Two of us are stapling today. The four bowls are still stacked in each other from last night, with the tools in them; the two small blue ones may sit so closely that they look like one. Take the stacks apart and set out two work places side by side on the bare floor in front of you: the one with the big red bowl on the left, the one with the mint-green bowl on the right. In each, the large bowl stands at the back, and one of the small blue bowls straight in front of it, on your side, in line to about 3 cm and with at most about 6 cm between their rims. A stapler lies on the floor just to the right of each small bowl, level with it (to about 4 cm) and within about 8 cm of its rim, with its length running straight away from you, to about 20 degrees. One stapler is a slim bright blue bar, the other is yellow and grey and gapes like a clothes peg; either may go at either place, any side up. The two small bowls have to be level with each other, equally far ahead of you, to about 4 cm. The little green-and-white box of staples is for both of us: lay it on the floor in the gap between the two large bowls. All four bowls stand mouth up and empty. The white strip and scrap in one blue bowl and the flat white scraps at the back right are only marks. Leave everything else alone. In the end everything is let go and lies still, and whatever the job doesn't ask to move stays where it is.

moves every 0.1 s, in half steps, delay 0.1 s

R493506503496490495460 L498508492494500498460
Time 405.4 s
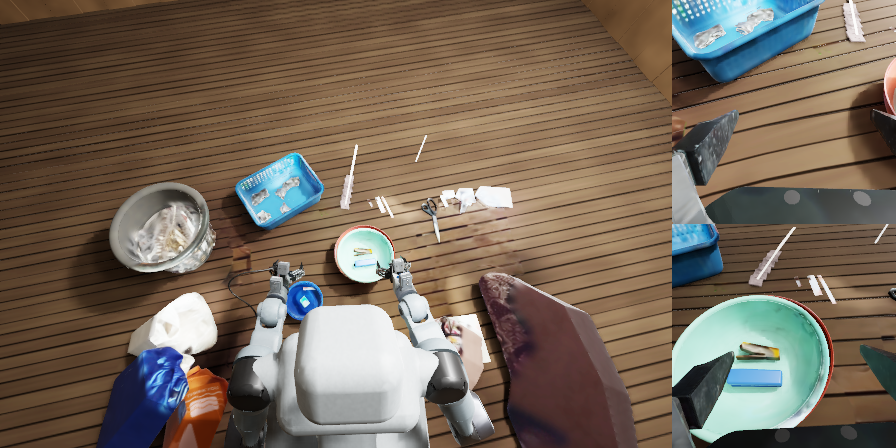C566 R551820353485558580598500519102e591763208 L445821350508559581599500490102e430767200

R488514504491480487460 L494516484488500497460
R485516509490472482460 L490518479483502496460e459494509
R480520509487470483477 L488520478482502495460e448492514
R480520509486470481489e568484579 L487524475479502496460
R480520509487470480500e570480587 L491526473477502495464
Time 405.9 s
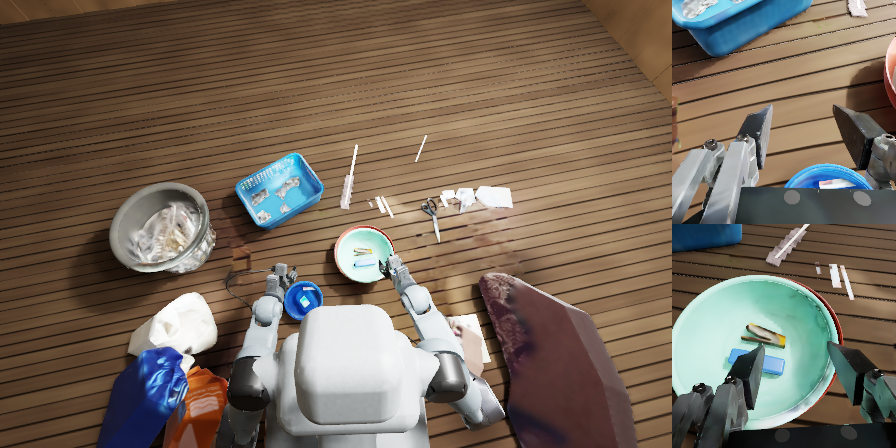C566 R547824354477567570592491538053e600762219 L444826345511569571599495489043e422766202

R480520509487468480500 L487522475479502496480e371460539
R479522508486468481500 L487526473479502499491
R484520511488468481500 L492530469478504498500
R486520510488468478500 L492530469476504497500e402450554
R486524508488468478500e564406657 L484528473478502498500e411450558
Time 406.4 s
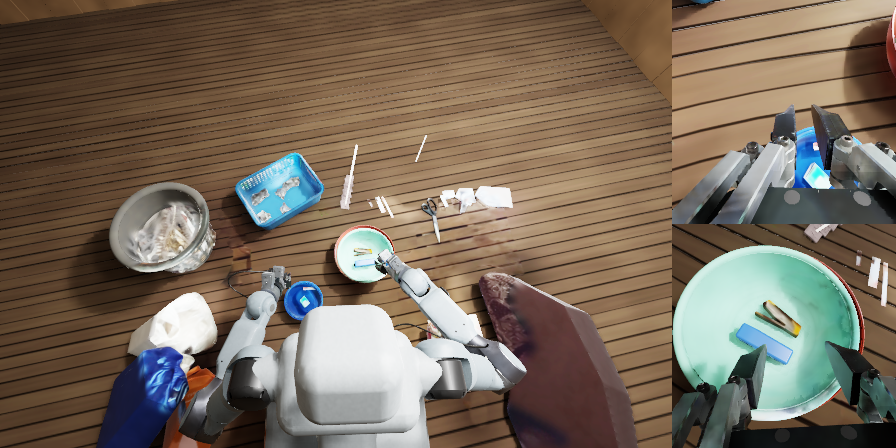C566 R541829356471579554576484563051e617752244 L442833337516581556599487491015e399757211

R491522511488468478500 L488528474479502496500
R489526510487468480500 L488530471478504498500
R488524511488468478500 L485530471478502498500e444456555
R491526511488468478500e483426627 L482530472478502498500
R491526511488468478500 L485530471478502498500
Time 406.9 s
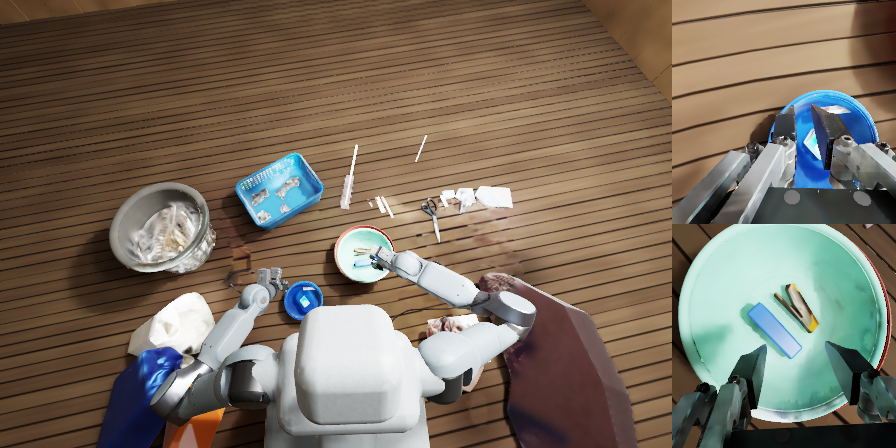C566 R537834357473588538555482582051e624734276 L440839331520589540598481492015e384748223

R493528512488468478500 L485530471479502496500e459458557
R493530512487470480500 L485530471479502496500e461456561
R494530513487470480500 L483532470476502497500
R495532511488470478500e436468582 L487534473476502497500
R495536511488470478500e428470580 L486534477478502498500
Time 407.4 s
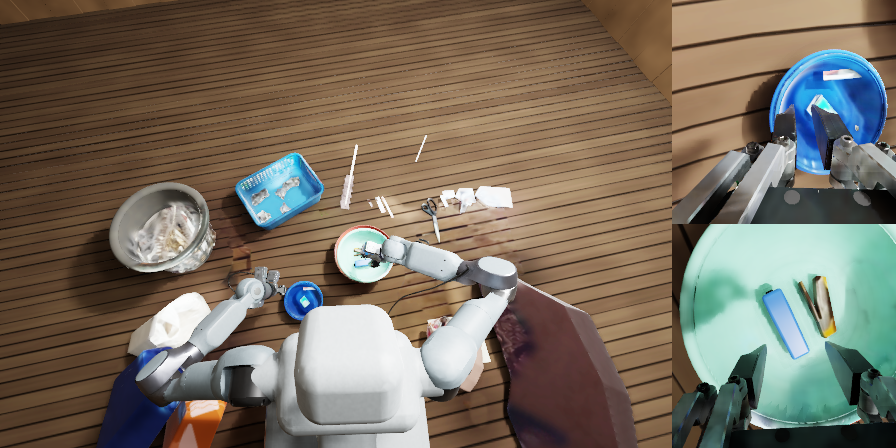C566 R533842358481597518523487596051e612723302 L437847322526595519597475495015e374738237

R497540512488468481500 L487536475479502496500
R501540513490472482500 L491534480482502498500
R505538510492480483500 L490530486486502500500e496482552
R503532507492484486500e439488540 L494524491489502498500e498486544
R505520508495490492500e455484530 L492516495494500498500
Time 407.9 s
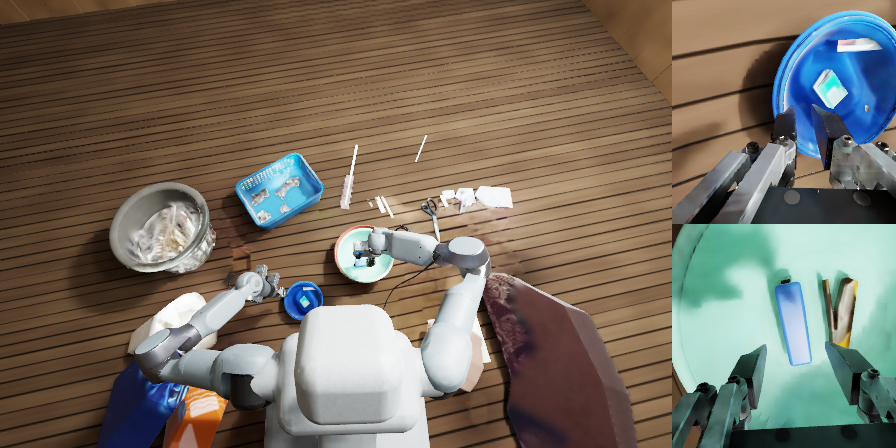C566 R531852359493600505498495600051e596719317 L437854317529596504596471498015e372733251

R507514507497492493500 L492512497
R508516505497492493500 L500508500497500501500
R502516501498492496500 L503508499e499488528
R502516504498494496500 L503508499497500501500e497482531
R504518500496494495500e467494515 L497508498
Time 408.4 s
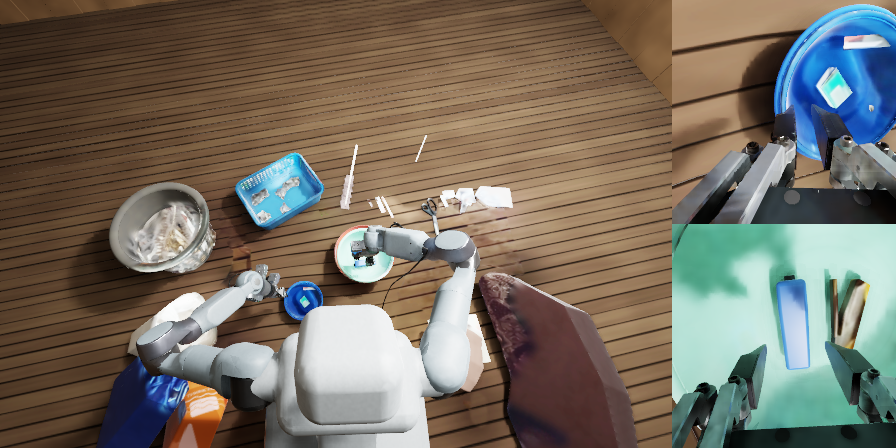C566 R531855360497600502491498600051e588718321 L437857316530596501596470499015e372732256

R501518498496492495500e463492517 L497508501497500501500
R507508504500494496500 L501504498
R506502506 L501502498e498488515
Le496486514
L496500500
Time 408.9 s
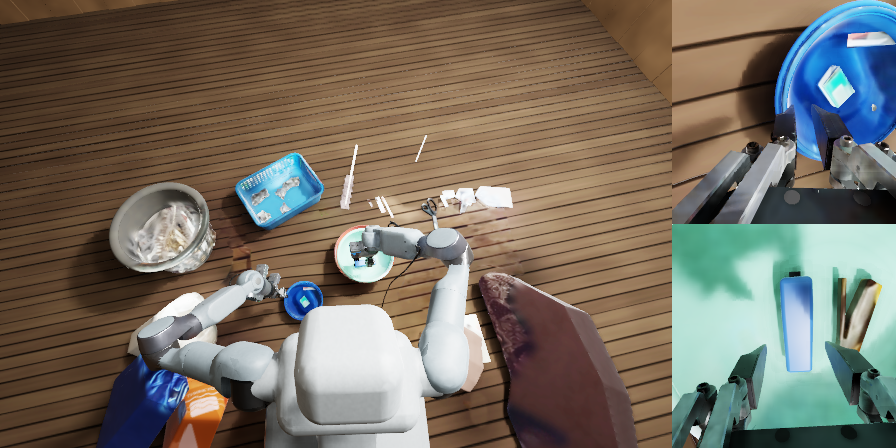C566 R531858359500600500487500599051e583717324 L437858316529596500596471499015e372730259

hold
hold
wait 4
R498506499 L497512493
R497512501 L491526487500500504500
R496520500 L494532487
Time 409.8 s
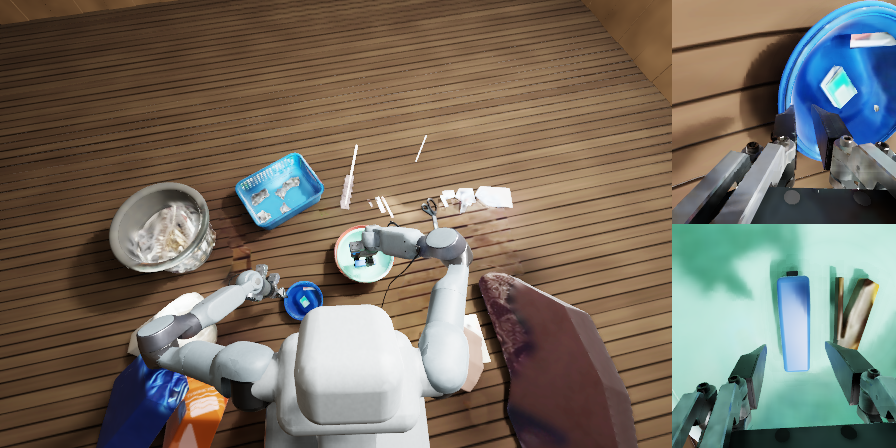C566 R531858360500600500487500599051e583717324 L436858316529596500596471499015e372729260

R497524498498498499500 L504528490e506502520
R497526498498496499500 L507518497e504494524
R497526498 L506510499
R499526497 L511506502
R500524496 L509506501
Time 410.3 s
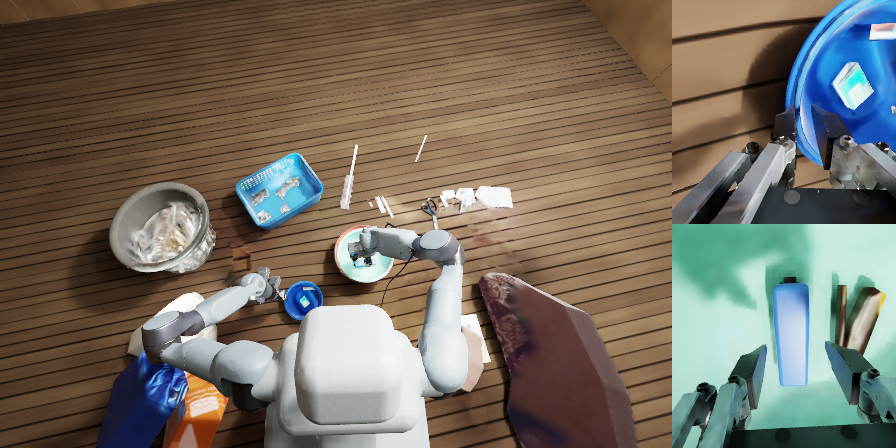C566 R530864361500600500485500599051e579721324 L436864314527596499596473499015e373730263

R502522494e486508500 L509508501
R500522496e486508500 L506510499e503494521
R502518497 L507514497e503492525
R502516497 L506512499
R500510496500498500460 L506508502500500500486
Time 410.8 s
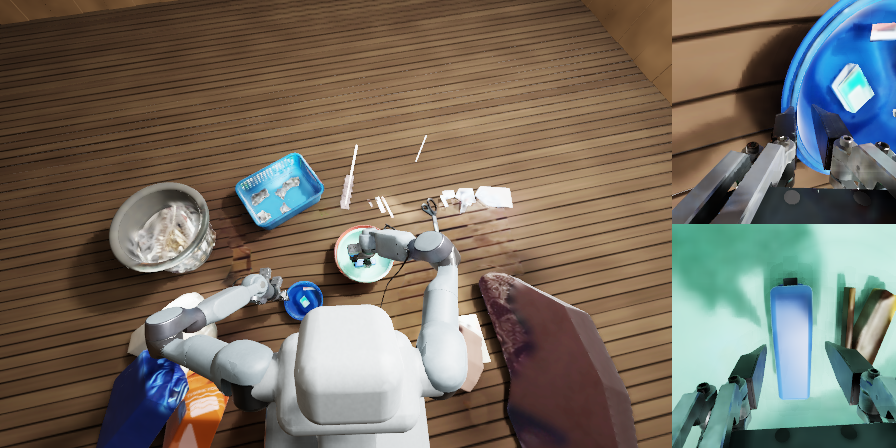C566 R530868361501600500485500599051e576724324 L437866314527596500596473499015e374730266

R500506496500498500460 L504502500501500498486
R500504496500500500460 L503500499501500498492
R500502496499500502470
R500502496499500502470
R500502496500500500470
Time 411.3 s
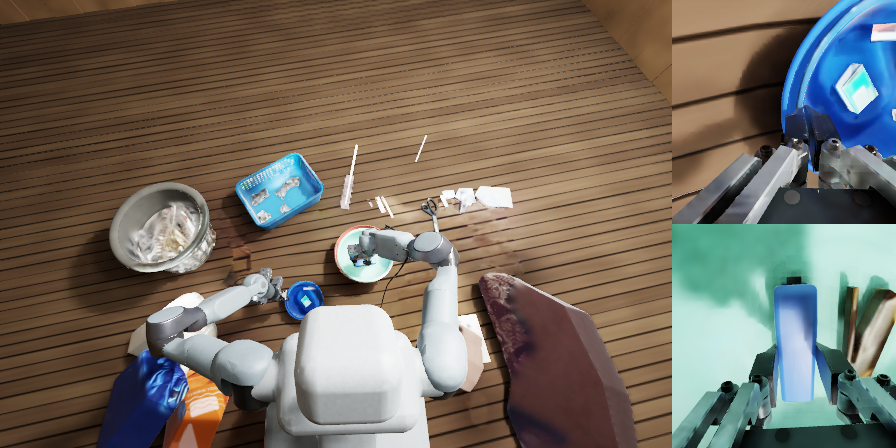C566 R530869361500600500484500599031e575724323 L438867315528596500596472500003e374730267

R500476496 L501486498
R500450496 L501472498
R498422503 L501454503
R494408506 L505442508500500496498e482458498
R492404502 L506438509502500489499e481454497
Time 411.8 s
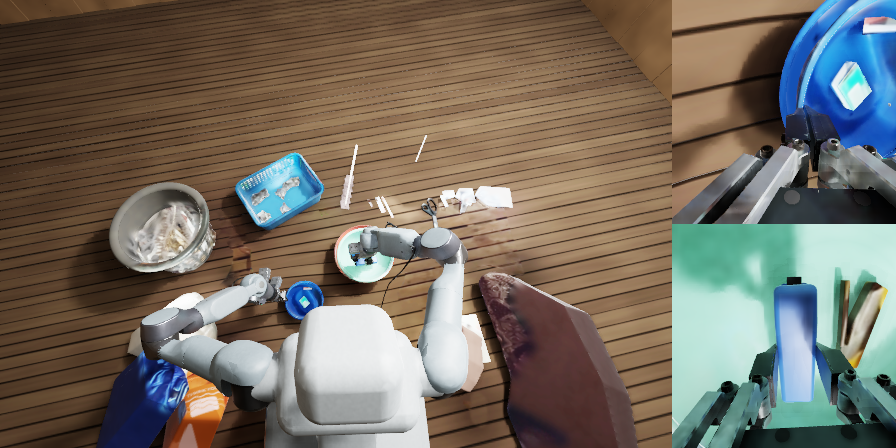C566 R531859360501600500484500599031e580717324 L437861313528596499596472500002e372726265

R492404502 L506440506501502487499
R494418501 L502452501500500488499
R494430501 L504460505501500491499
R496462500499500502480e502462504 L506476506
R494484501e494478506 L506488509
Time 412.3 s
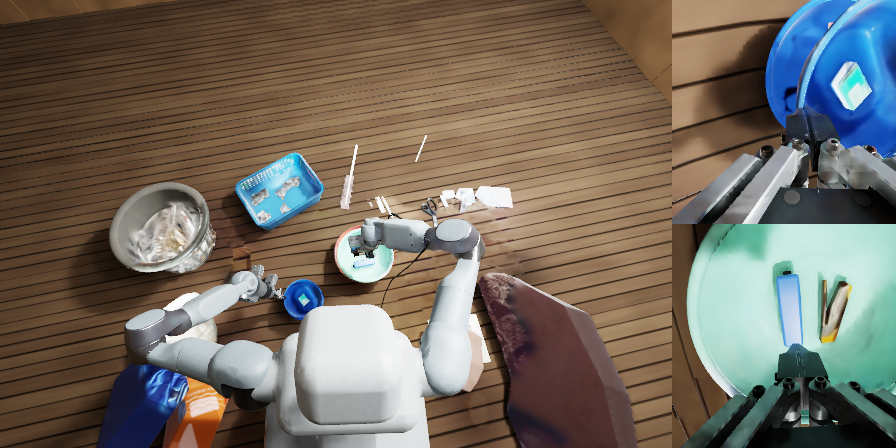C566 R530840360500600500484500599001e587704325 L437850314535594499594465499002e368718263

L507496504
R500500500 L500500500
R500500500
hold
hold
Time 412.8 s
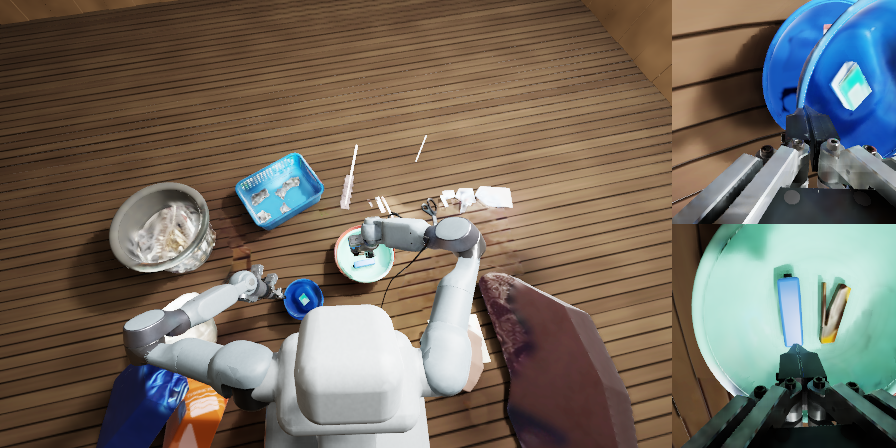C566 R530840360500600500484500599000e586702326 L438849314536593500593464499002e368718262

hold
R500518500500500500540
R498536499500498500540
R498550496498496499540
R498554499498496499524
R500556500500496500512
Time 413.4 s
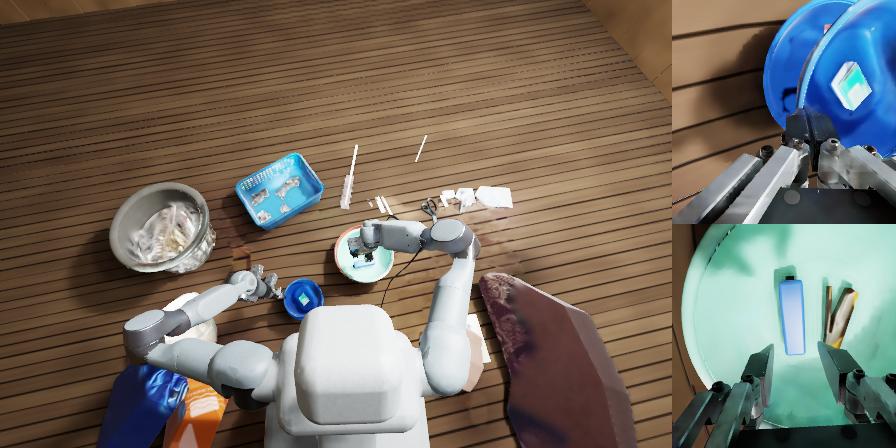C566 R529847359500600500482500598042e583706326 L437849314536593500593464499002e368718262

R500556500501498498505e469528504
R500556500501498498500e467530503
R499556502
R506560502
R503562502
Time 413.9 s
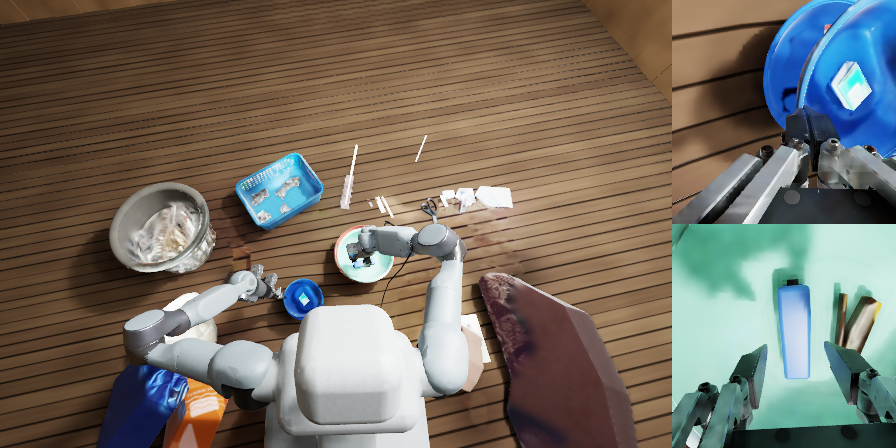C566 R528860359500600500480500598050e577715326 L437849314536593500593464499002e368718262

R503552502
R503544502
R502524504500500500460
R501508503500498500460
R502500504500500500460
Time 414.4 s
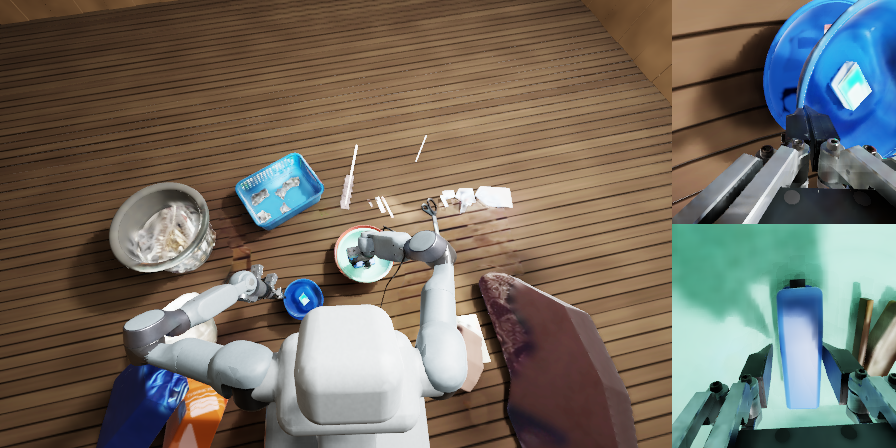C566 R529870359500600500480500598035e572723325 L437849314536593500593464499002e368718262

R500500500500500500470
R500500500500500500470
R500500500500500500470
R500474500
R500448500
R500420504
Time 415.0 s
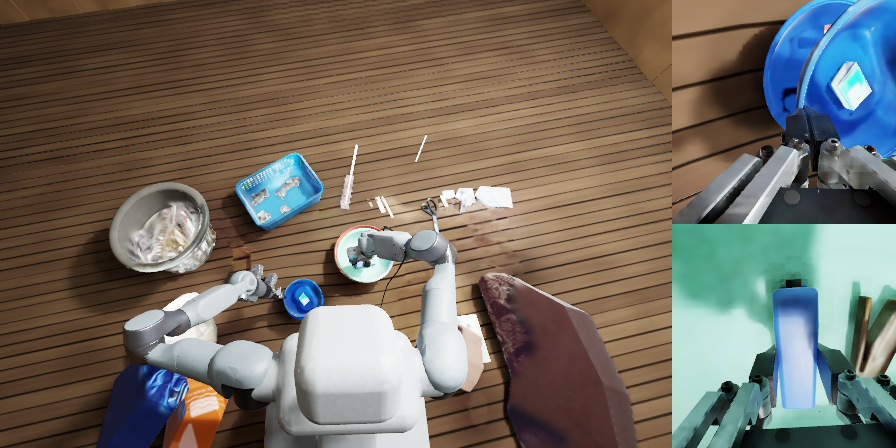C566 R529868359500600500480500598031e574721325 L437849314536593500593464499002e368718262

R496410502e542440505
R490404501e541438502
R488406500
R491420499
R494434498
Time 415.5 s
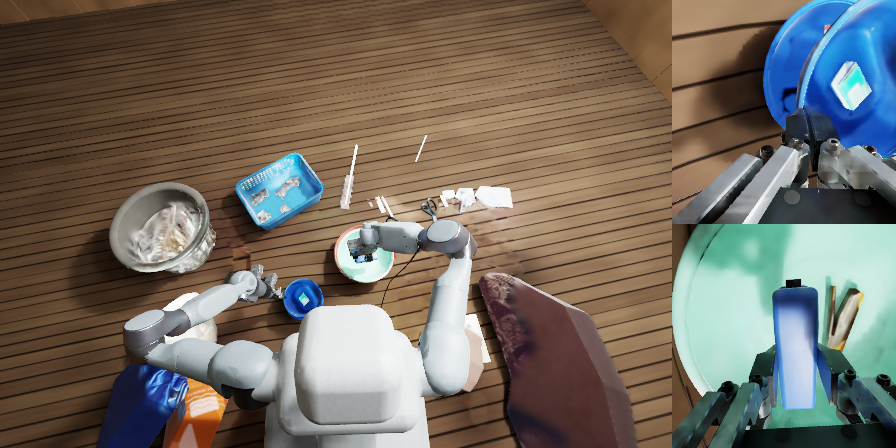C566 R529849359501600500480500598031e582707326 L437849314536593500593464499002e368718262

R496462500
R494484501e496482502
R497496501e493492503
hold
R497498501
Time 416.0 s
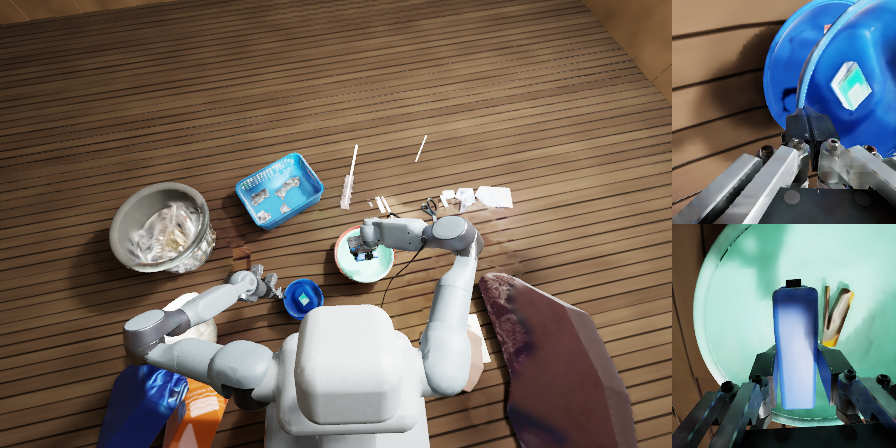C566 R529841359500600500480500598031e584701327 L437849314536593500593464499002e368718262

R497498501
hold
R498498503
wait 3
R513498491500512500490 L522500495
R523498482500524500490 L545502493
R535498470498534499490 L571500486497500501499
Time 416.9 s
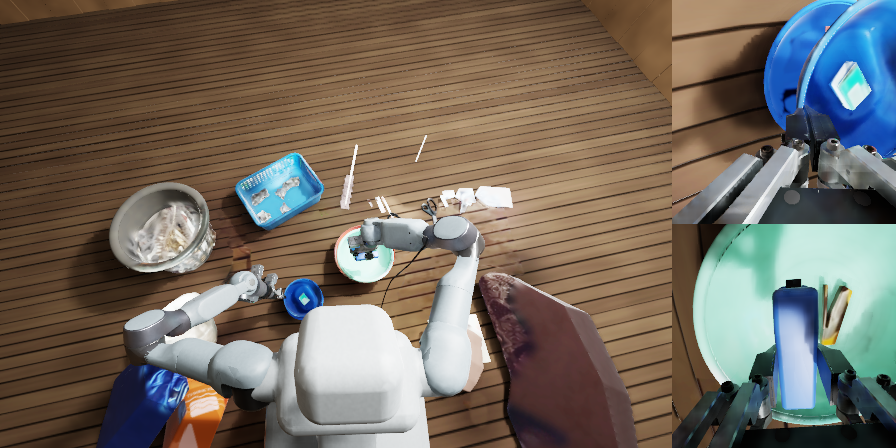C566 R530840359500600501486499599031e586700326 L439849314536593500593464500002e368718263

R535500463497536501490e538494484 L577500483
R535500463499536502490e537490483 L581500485
R543498466498536499490 L579500484
R542498463498538499490 L577500483
R541498465500536500490e519468493 L577500480e521524530
